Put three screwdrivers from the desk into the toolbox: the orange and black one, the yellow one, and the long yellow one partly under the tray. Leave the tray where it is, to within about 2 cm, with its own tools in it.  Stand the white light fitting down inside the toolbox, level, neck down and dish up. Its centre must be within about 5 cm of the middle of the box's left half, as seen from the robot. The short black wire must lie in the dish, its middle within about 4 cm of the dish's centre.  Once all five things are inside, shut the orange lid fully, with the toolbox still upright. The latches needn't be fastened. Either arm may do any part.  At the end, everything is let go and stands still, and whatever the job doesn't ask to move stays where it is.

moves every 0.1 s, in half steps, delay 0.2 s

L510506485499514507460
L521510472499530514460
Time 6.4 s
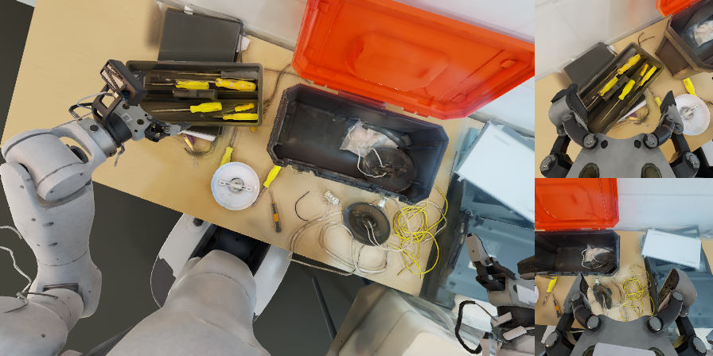C595 R605613214523558578596501472121e563624109 L446640282559558556568501427121e387627175

L524514466499536519460
L522514467499536519460
L525512467500536516465
L525512467500534516479
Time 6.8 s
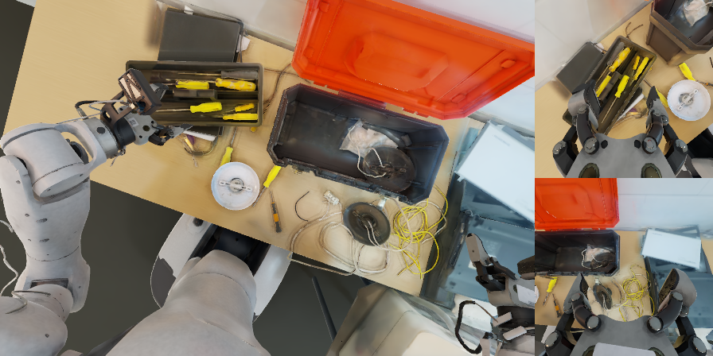C595 R605613214523558578596501472121e563624109 L450642275563566541549507413064e381625181

L527514466499534519493e444464555
L527514466499536519500e438456565
L523516464499538519500
L521516465499536519500
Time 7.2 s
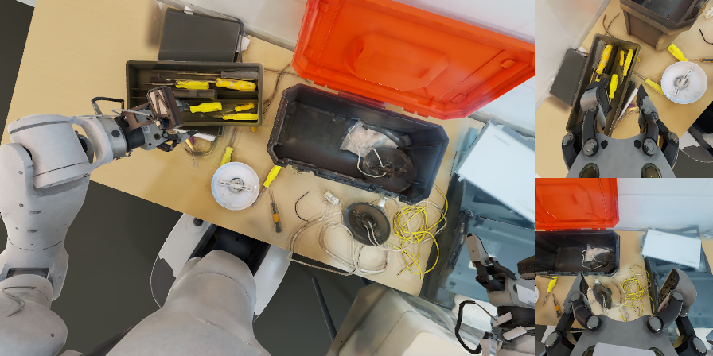C595 R605613214523558578596501472121e563624109 L455644268563573525525512404043e373620191

L525512467501536518500e463452576
L525512467501536518500e463440585
L521514465499538519500
L522514467499536519500
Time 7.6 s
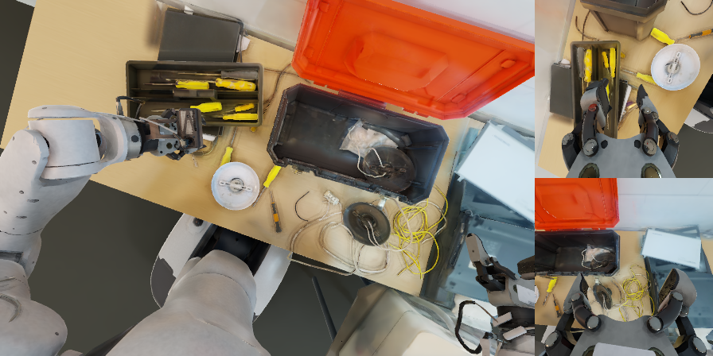C595 R605613214523558578596501472121e563624109 L461648260557582507494513401043e366610207

L523512468501536518500e501450587
L525512467501536518500e508448587
L520514470499536519500
L523512471499536519500
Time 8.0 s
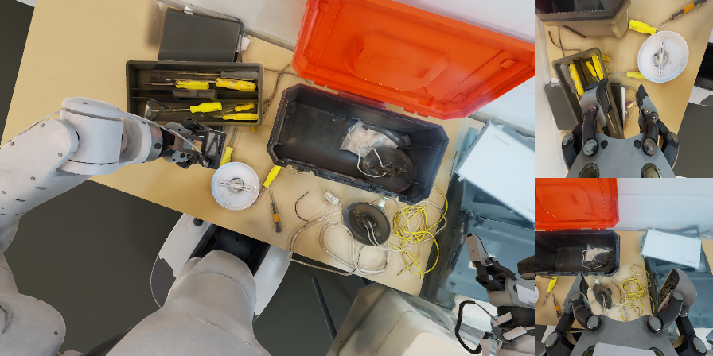C595 R605613214523558578596501472121e563624109 L465650254547588495471510405043e367604221

L527508475501536518500e546490566
L531506473500536516500e551490565
L525508479502536515500
L528508477502536515500
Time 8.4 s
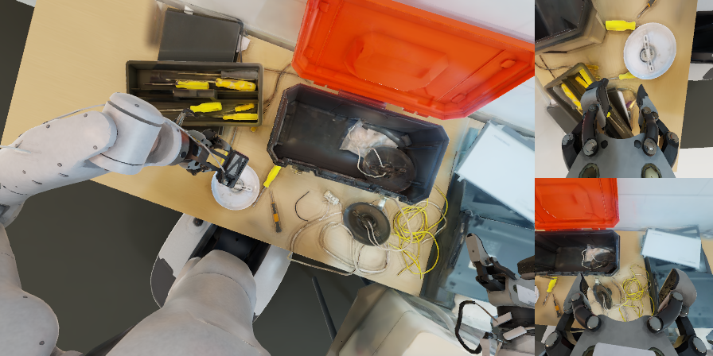C595 R605613214523558578596501472121e563624109 L469653247532593484446504416043e375601234

L530508476506536510500e555494545
L531508478510538506500e546486541
L526510481513538506500
L529508481513538506500
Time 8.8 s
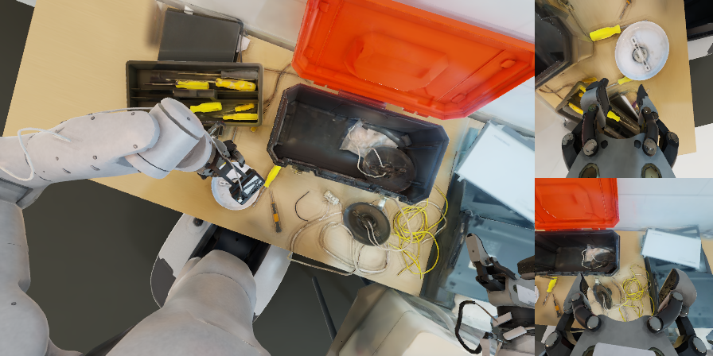C595 R605613214523558578596501472121e563624109 L474655243520596481426502433043e385600243

L529508481512538505500
L526508485515538506500
L518508492516538507500
L524508489516538507500
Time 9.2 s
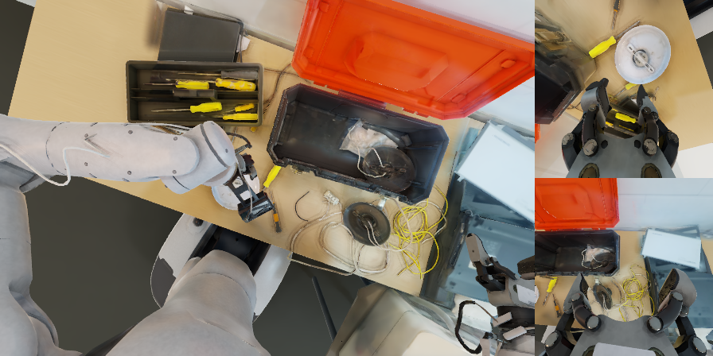C595 R605613214523558578596501472121e563624109 L480657238512598485411504455043e396591252

L524508493516538507500
L525508488513538506500e586414530
L522506494516538507500
L524508493516538507500
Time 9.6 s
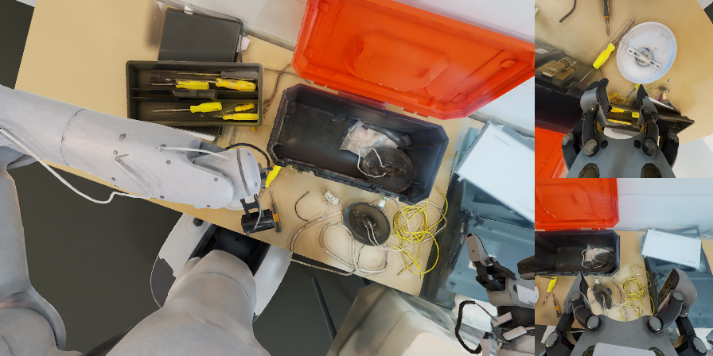C595 R605613214523558578596501472121e563624109 L485659234505599491402503481043e410575260

L525508491515538506500
L525508491516538507500
L525510491514538508500e591440485
L526512492515538506500
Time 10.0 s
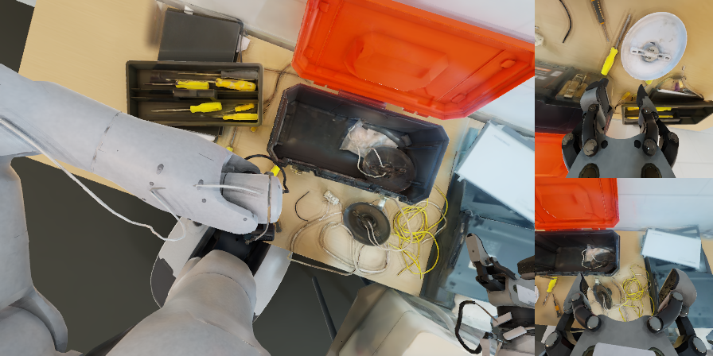C595 R605613214523558578596501472121e563624109 L490660232499600500400499508043e426563261

L526516497515536506500
L524520493513536506500e581464468
L524528498513536506500e576476468
L523536503513532506500
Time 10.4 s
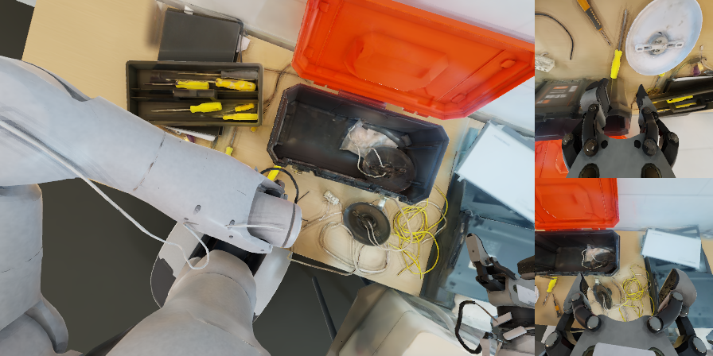C595 R605613214523558578596501472121e563624109 L496664230497600509406494533043e442556258

L513524502507518505500
L505524502504510502500e535490480
L505528509503508501500e537482477
L503526514505508502500
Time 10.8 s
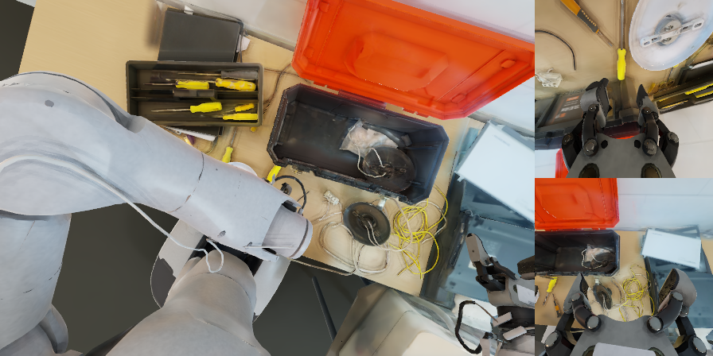C595 R605613214523558578596501472121e563624109 L499669229496599515412490547043e452555253

L504522511504506502500
L504520502501506502500e531488478
L501516502e534478471
L500510509505504502500
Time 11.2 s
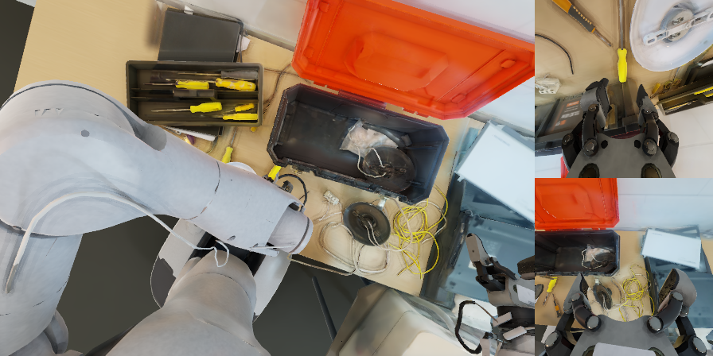C595 R605613214523558578596501472121e563624109 L500674230496599516415489551043e457553249

L501510511
L503512505501504502500e526486476
L502514503e530484472
L500506509
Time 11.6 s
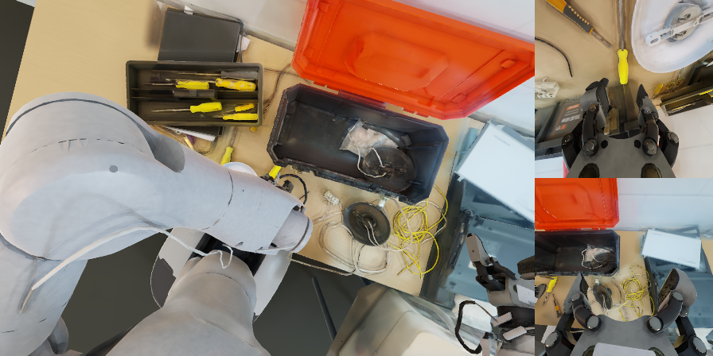C595 R605613214523558578596501472121e563624109 L500677231496598517416487553043e462551246

L498502505
hold
hold
hold
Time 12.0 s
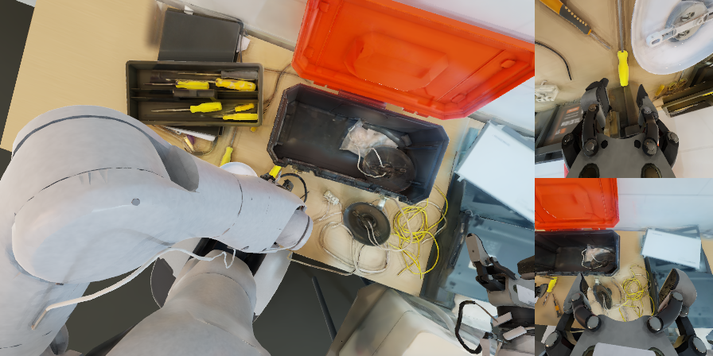C595 R605613214523558578596501472121e563624109 L500677232496598518416486553043e465551243

L500524504502498499500
L499546507502496499500
L495544503
L497536502
L498532505
L496530505
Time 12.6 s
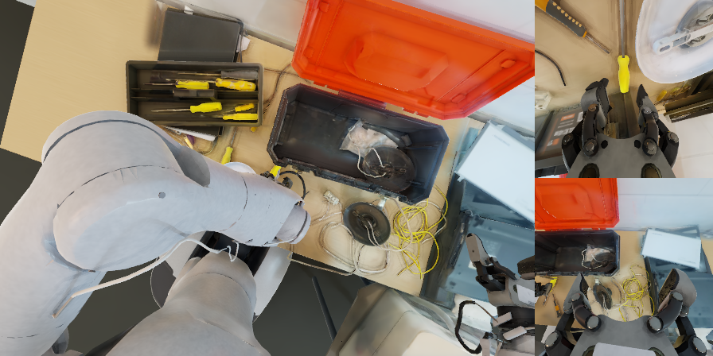C595 R605613214523558578596501472121e563624109 L501685233496598519415487552043e466556243

L497520502
L498516501
L498516501
L498516501
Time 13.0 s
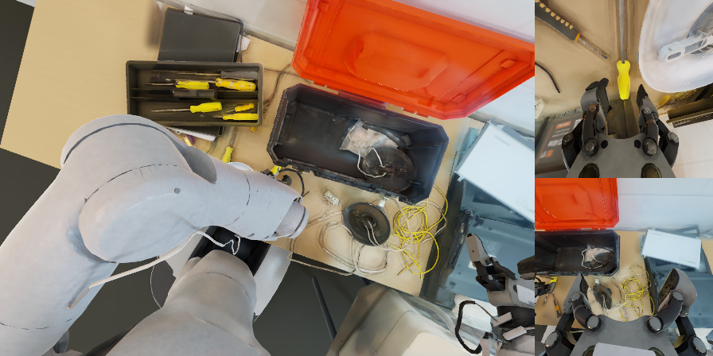C595 R605613214523558578596501472121e563624109 L500689234496598519415486552043e467560243

L498516501
L498514501
L498514501
L498512501
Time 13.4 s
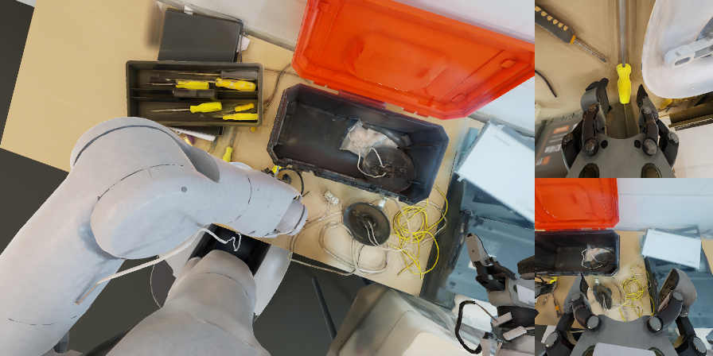C595 R605613214523558578596501472121e563624109 L500692235496598519415486551043e467562243

L500508500
L499504498
hold
hold
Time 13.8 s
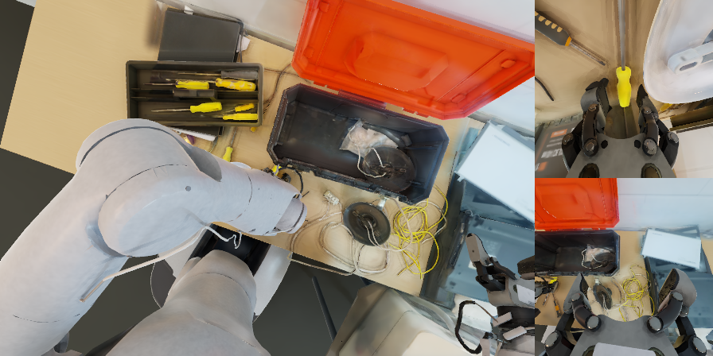C595 R605613214523558578596501472121e563624109 L500693235496598519415486551043e467563243

hold
L499502498498500501460
L500504500500500500460
L501504502500500500471
L498502501500500500479
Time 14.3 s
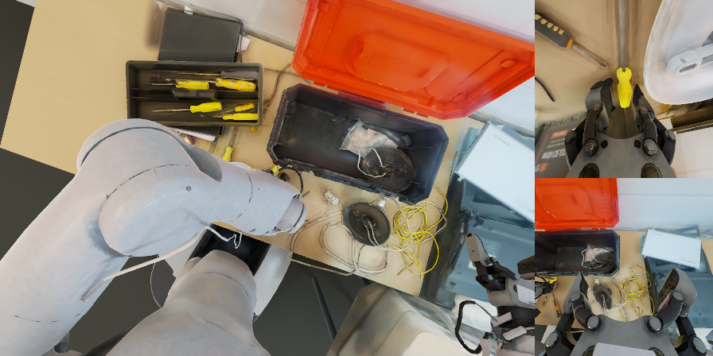C595 R605613214523558578596501472121e563624109 L500693235496598519415486552022e467563243

L501474486500500500479
L505446472500500500479
L514428464
L515426466
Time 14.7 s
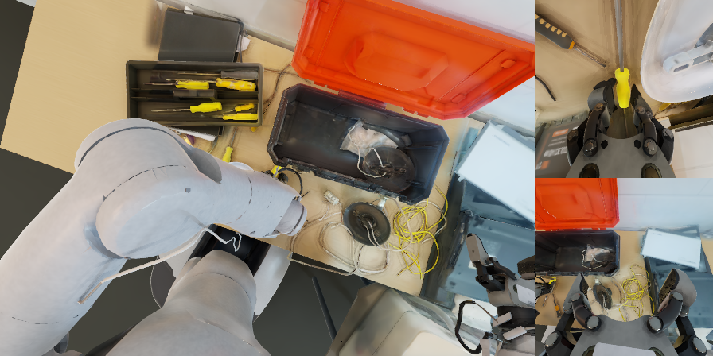C595 R605613214523558578596501472121e563624109 L500689232495598519416486552022e467560242

L513426465
L513426465
L514426467
L514426467e502434471
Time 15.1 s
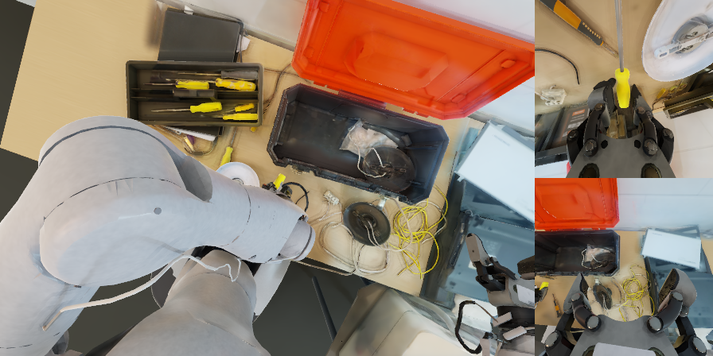C595 R605613214523558578596501472121e563624109 L502675225495598519415486551022e467549241

L510454481e503454477
L506482494
hold
hold
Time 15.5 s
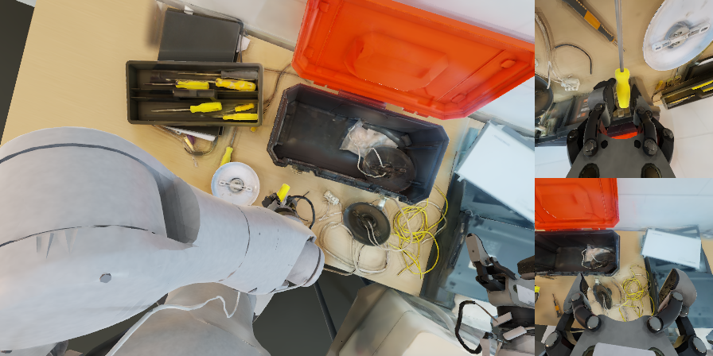C595 R605613214523558578596501472121e563624109 L503666221496598519415486551022e467540238

L502472495502484495490
L503448489503470489490
L510440494506466485490
L511446503506466485490
L515460519506466485490
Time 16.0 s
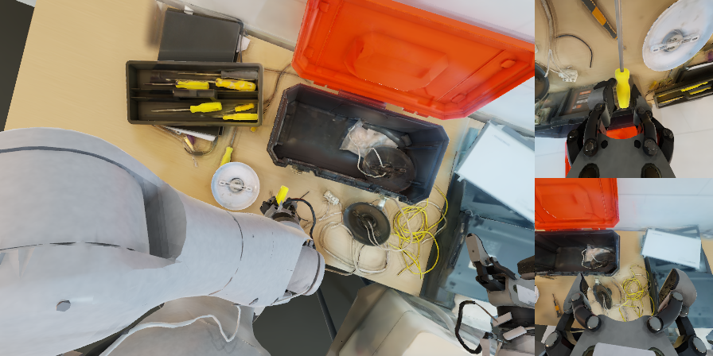C595 R605613214523558578596501472121e563624109 L503658220498598521407490535022e465536237

L518470531506466485490
L518478540504464486490
L520484548504464486490
L523490556506464485490e482508522
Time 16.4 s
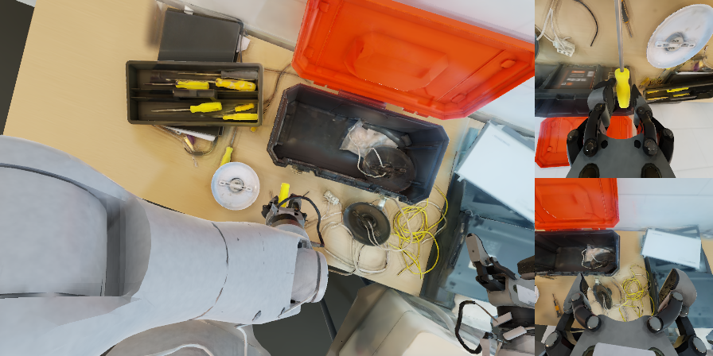C595 R605613214523558578596501472121e563624109 L506652224502597524401499511022e462531237

L522492559506464485490e483512523
L523498556504464486490
L522498559504464486490
L521500562504462486490
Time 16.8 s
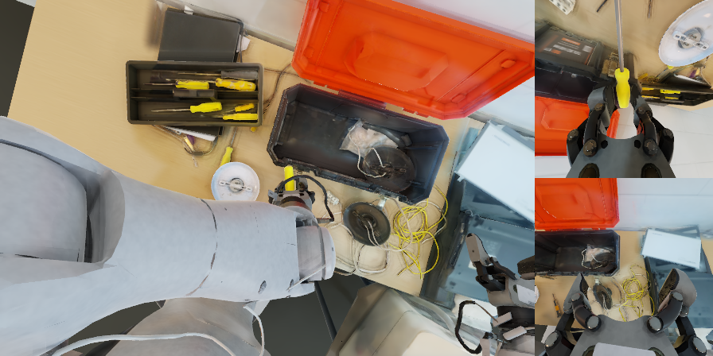C595 R605613214523558578596501472121e563624109 L511650236505596528401510486022e459532239

L522500563504462486490
L522500563505464488490e490528524
L522500563505464488490e489532525
L525502557503464485490
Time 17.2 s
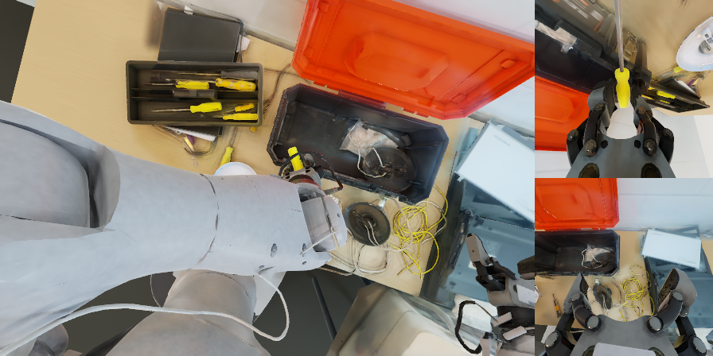C595 R605613214523558578596501472121e563624109 L515650249506594534410519462022e458535242

L525500557503464485490
L522502559504464486490
L521502562506462485490
L519508558504464486490
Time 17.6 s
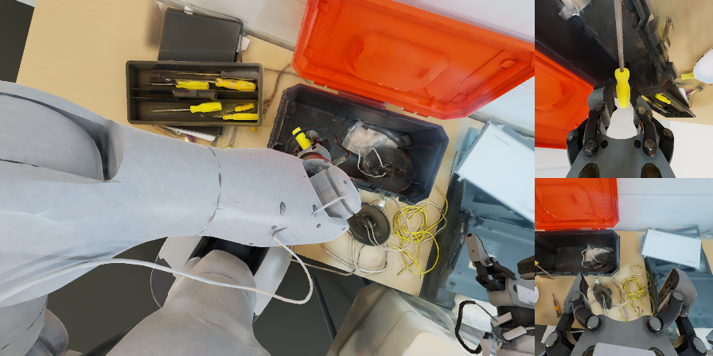C595 R605613214523558578596501472121e563624109 L521650260507592538425530441022e458540245

L520512555504464486490e503542514
L518522552505464488490e505550513
L519528542504464486490
L516538537502470487490
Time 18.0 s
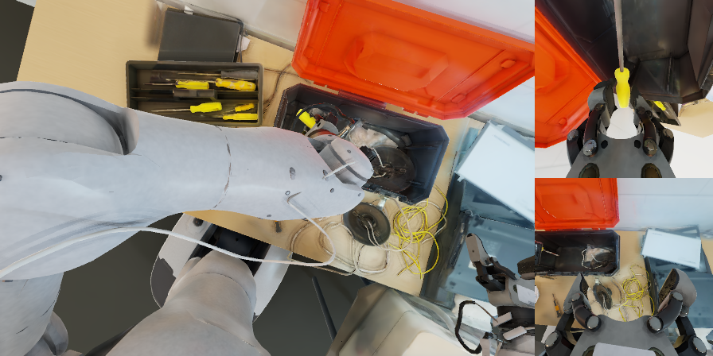C595 R605613214523558578596501472121e563624109 L524652272505590543446539425022e459547247

L515548531501476490490
L512562525501482493490
L507572517500488496490
L501552511501494497490
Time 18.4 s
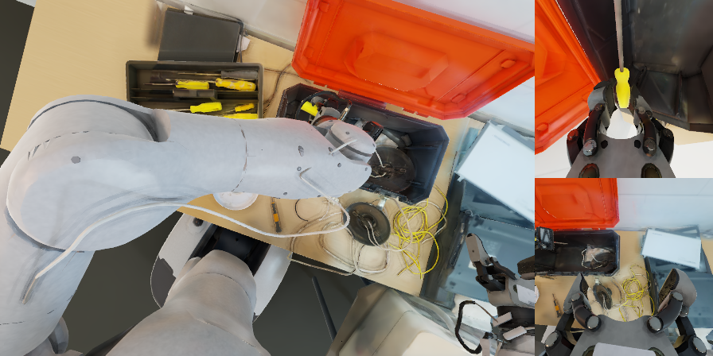C595 R605613214523558578596501472121e563624109 L527661279503589546464544418022e462557247

L500554504502496499490
L502564503501494497490e505564493
L498570497e502568492
L498560497499494498490
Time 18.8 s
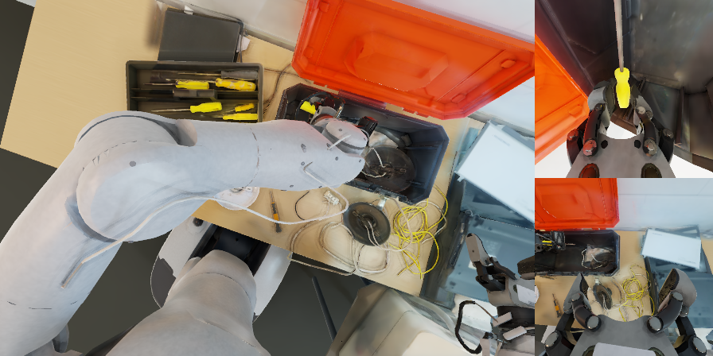C595 R605613214523558578596501472121e563624109 L528672281503588547468545417022e464567245

L502548499501494497490
L501542497
L500530500
L500524500500498500490
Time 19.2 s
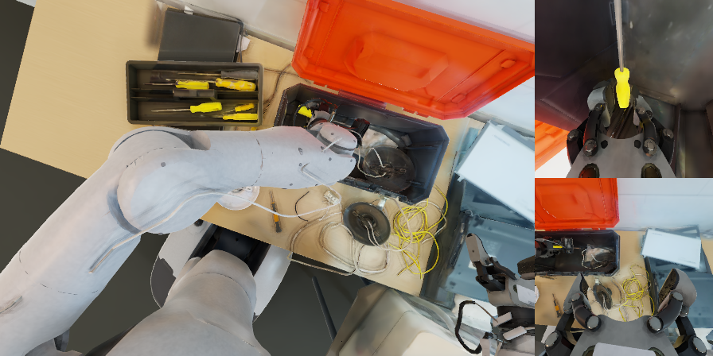C595 R605613214523558578596501472121e563624109 L528683280502588547471545416022e465577243

L501522502
L500520500
L498516501500498500490e494522497
L500514500e495522498
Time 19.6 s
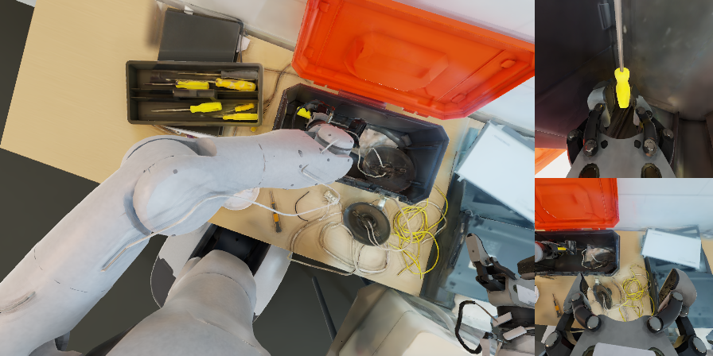C595 R605613214523558578596501472121e563624109 L528687280502588547472546416022e466582241

L499512498
L499510503
L501512502501498497490
L502510499
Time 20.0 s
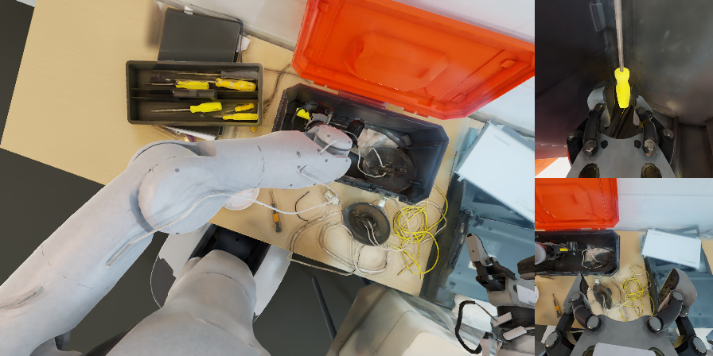C595 R605613214523558578596501472121e563624109 L527689281501588547473546415022e466584240

L501506497
hold
hold
hold
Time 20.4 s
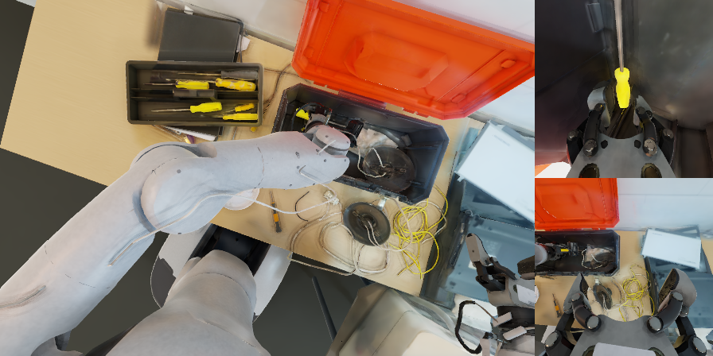C595 R605613214523558578596501472121e563624109 L528690280502588547474546415022e466585240

hold
R500500500500500500460 L500500500500500500514
R500500500500500500460 L500500500500500500513
R500500500500500500460 L500500500500500500511
R500500500500500500460
R500500500500500500460
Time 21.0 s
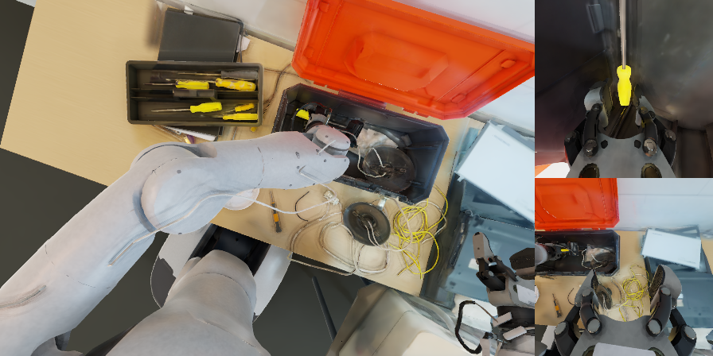C595 R605613214523558578596501472078e563624109 L528690280502588547474546415033e466585240

R500500500500500500464
R500500500500500500480
R500500500500500500492
hold
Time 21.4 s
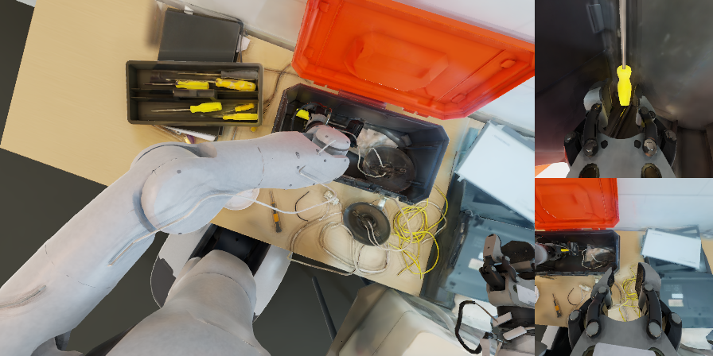C595 R605613214523558578596501472029e563624109 L528690280502588547474546415033e466585240

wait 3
L500470500498502501500
L500440500498504501500
Re518476471 L501420506500506500500
Re523468464 L501446506
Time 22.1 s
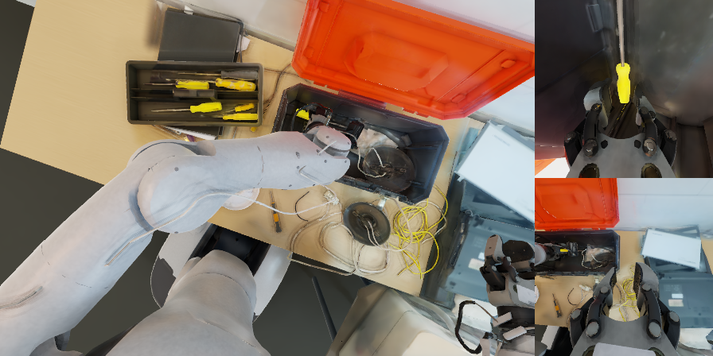C595 R605613214523558578596501472029e563623108 L528686280502589546472545415033e465582242

R477522492493496499500 L501448502498502501500
R448536493490492503500 L497438499497504502500
R433542492489490504500e501478458 L502422503e472456527
R456528495493494504500e513468458 L500446504499502498500e477476520
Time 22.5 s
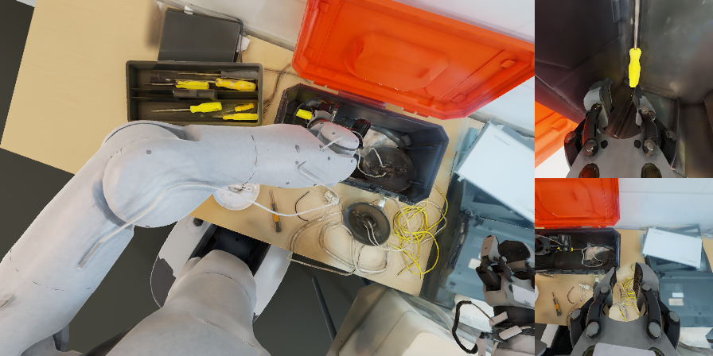C595 R599617213520561577597500475029e564620103 L527672280502589546468544416033e461572247

R458530494492494502500 L497458499497504499500
R446536494489492501500 L489454497498506501500
R432542493489490504500 L488442500498504501500
R453528494493494504500e513468470 L493460499
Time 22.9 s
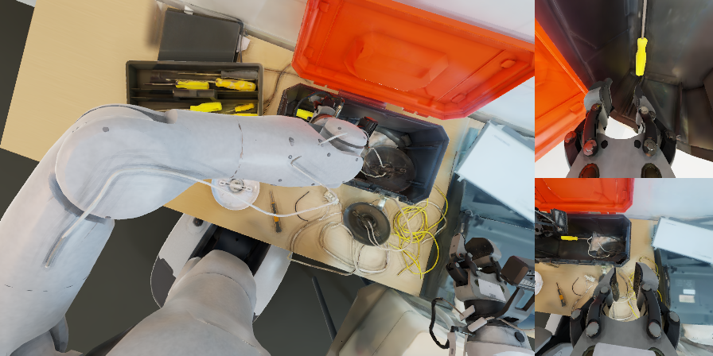C595 R589623211515566573598500479029e564617097 L526663280504589545466543417033e457565251

R455530493493494504500e518464467 L487470498497508499500
R447538491489492501500 L478472494495514503500
R433544492488490502500 L474464499495514503500
R453530494492492502500 L484474500498508501500e469484515
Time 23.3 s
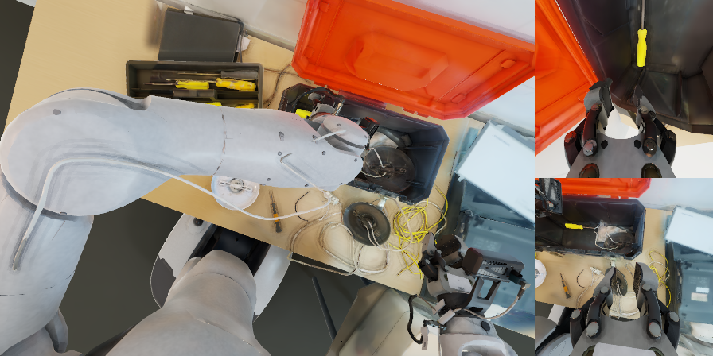C595 R579630210511571570599501484029e565615094 L523656279505591542459540418033e452559253

R454530492493492504500e516472484 L480480497497512502500e465488515
R444538490490492503500e519468485 L471484489492520502500
R433546487486490503500 L466480492492522502500
R455530493493494504500 L476484498497514502500
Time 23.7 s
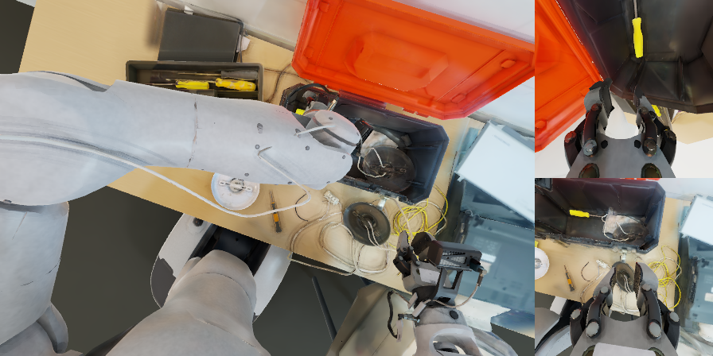C595 R571635209507574566599501489029e566613093 L519653277508592538451537421033e447556256

R456528495493494504500 L473490497498514504500
R445536492490494503500e520480503 L463494491494520506500
R432542490489490504500e522480506 L455492493491522505500
R457528492492494502500 L469494497495514503500
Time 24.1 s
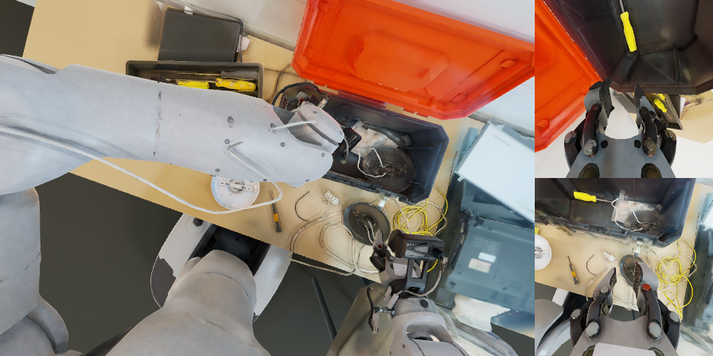C595 R560642207502579562600503493029e567612093 L513651276510594534440533427033e440552258

R458528491492494502500 L469496497497514502500
R447536491490492503500 L460498490495520503500
R433544487490492506500 L449498492494520506500
R456528491493496504500e513492511 L466498496495514503500e463502507
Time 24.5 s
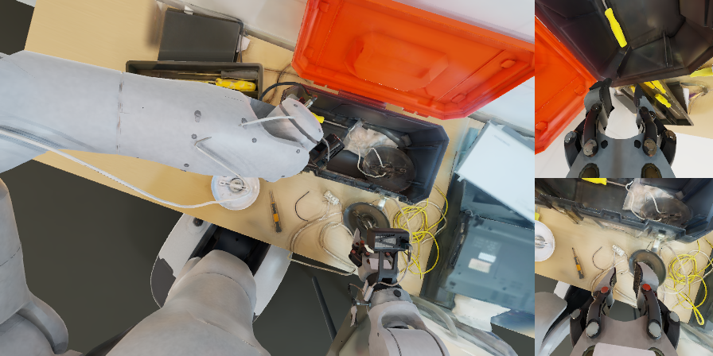C595 R549649206498583555600503500029e569612096 L505651274512595527429528436033e431550260

R456528491493494504500e515492514 L468498495495514503500e460506507
R450536489490492503500 L459500489493520504500
R438544487487492505500 L453500485491522505500
R438544487489494504500 L447498488491524505500
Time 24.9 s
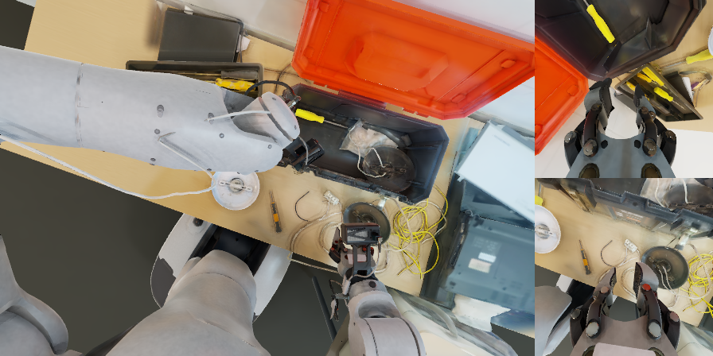C595 R539656204493586550600505505029e569615100 L498651272512597522420523445033e422549261

R436544488490494506500e501512527 L443498489491526505500
R445540488490494506500e507504524 L451500491493520504500
R452538488490494503500 L450502489491524505500
R446542487489494504500 L444504486490530506500
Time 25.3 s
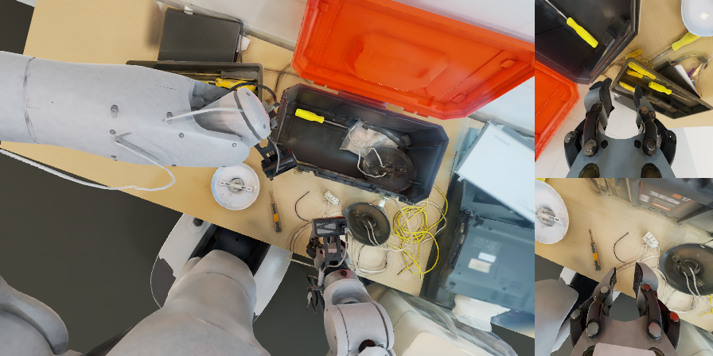C595 R528662203489589544599508510029e567619105 L489651270512598515411518457033e413549261

R458534487491496505500 L458504491493518504500
R461532488491498505500e506502522 L463510491493520504500e484482493
R455538486490496503500e507504528 L455516486490532506500e486480492
R454538487490494503500 L446526489490534510500
